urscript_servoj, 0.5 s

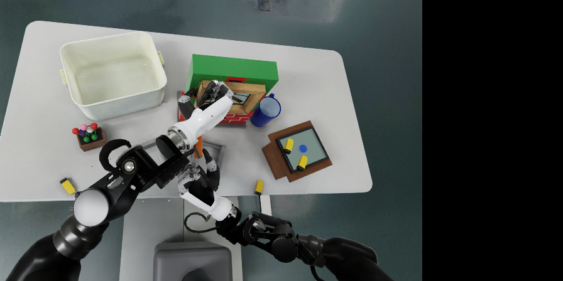R joints 27 4 13 73 95 32 -30, 354 89 203, 98 2 21, -1 100 -7, 17, tips -63 125 174, -72 165 192, -67 123 143, -86 121 132, -107 126 124. L joints -30 13 -61 -101 -137 6 -29, 494 85 222, 85 11 -51, 12 -99 -1, 39, tips 30 108 191, 33 182 200, 40 128 150, 61 130 141, 82 136 135. Camera 195 170 748, 31 -19 -93, 0 -98 20
servoj([0.4713, 0.0670, 0.2221, 1.2703, 1.6605, 0.5616, -0.5177]) # right
rq_move(206) # right
set_thumb([-0.063, 0.125, 0.174]) # right
set_index([-0.072, 0.165, 0.192]) # right
set_middle([-0.067, 0.123, 0.143]) # right
set_ring([-0.086, 0.121, 0.132]) # right
set_little([-0.107, 0.126, 0.124]) # right
servoj([-0.5316, 0.2236, -1.0614, -1.7608, -2.3939, 0.0965, -0.5130]) # left
rq_move(148) # left
set_thumb([0.030, 0.108, 0.191]) # left
set_index([0.033, 0.182, 0.200]) # left
set_middle([0.040, 0.128, 0.150]) # left
set_ring([0.061, 0.130, 0.141]) # left
set_little([0.082, 0.136, 0.135]) # left

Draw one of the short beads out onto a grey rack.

servoj([0.4731, 0.0734, 0.2259, 1.2604, 1.6630, 0.5583, -0.5244]) # right
rq_move(255) # right
set_index([-0.072, 0.165, 0.191]) # right
servoj([-0.5255, 0.2038, -1.0843, -1.7555, -2.3815, 0.1161, -0.5267]) # left
rq_move(161) # left
